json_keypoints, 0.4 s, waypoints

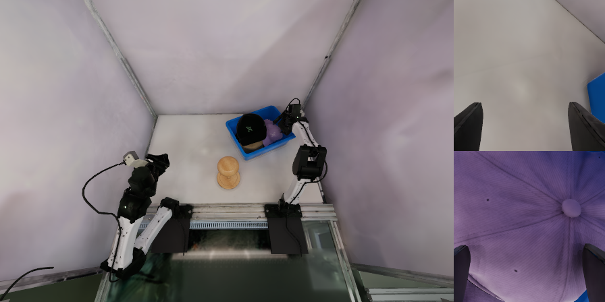R 488 -330 164, 65 -4 -76, -55 -71 -43, 69. L 182 308 324, 96 18 -22, 28 -77 58, 53. Camera -171 -6 976, 51 1 -86, -1 -100 -2
{"right": {"points": [410.5, -325.3, 255.1, 512.9, -297.8, 183.2, 463.7, -361.6, 144.4]}, "left": {"points": [67.4, 285.7, 350.5, 192.5, 279.8, 344.7, 172.2, 335.5, 303.0]}}

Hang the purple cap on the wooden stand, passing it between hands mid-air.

{"right": {"points": [412.6, -317.6, 236.9, 515.0, -293.3, 163.7, 463.8, -357.6, 126.4]}, "left": {"points": [67.4, 285.8, 350.5, 192.4, 280.2, 344.4, 172.3, 335.3, 303.2]}}
